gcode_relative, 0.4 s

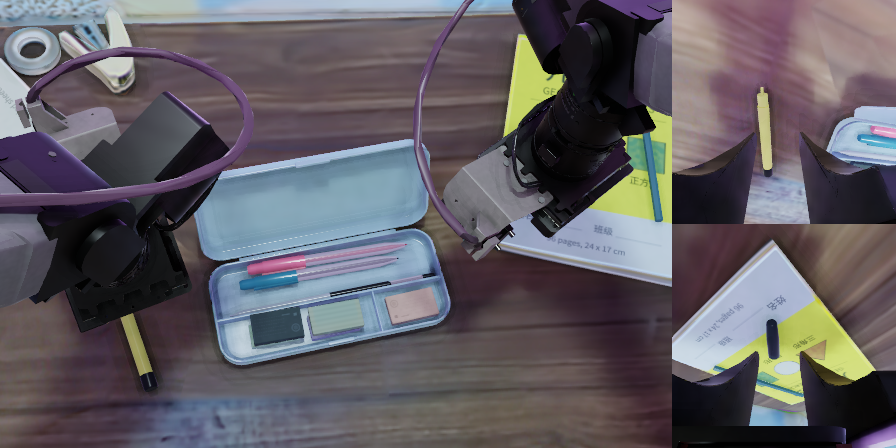R 337 -249 45, 1 1 -100, 81 59 1, 39. L 233 133 36, 33 12 -94, 36 -93 1, 40. Camera 1 11 699, 41 -7 -91, -4 -100 6

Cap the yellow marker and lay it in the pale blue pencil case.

T1 G91 G1 X0.1 Y-0.7 Z-10.4 A-0.4 B0.1 C0.0 S40.0
T2 G91 G1 X0.9 Y0.5 Z-9.9 A0.0 B-0.1 C0.0 S40.2
